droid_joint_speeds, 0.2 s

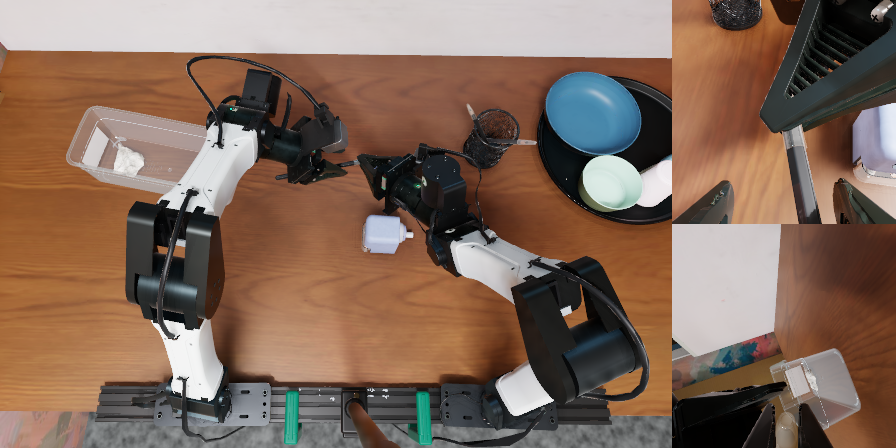R joints 24 100 44 37 -22 95, 411 -11 150, 67 68 -31, -36 -7 -93, 9. L joints -11 117 90 -43 53 63, 411 34 149, 5 -82 -57, -100 -8 2, 43. Camera 32 43 895, 33 0 -94, 1 -100 1

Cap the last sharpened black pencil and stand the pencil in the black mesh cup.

[0.00, 0.01, 0.00, 0.01, 0.00, 0.00, 1.00, 0.08, -0.18, 0.19, -0.36, 0.03, 0.12, 0.53]
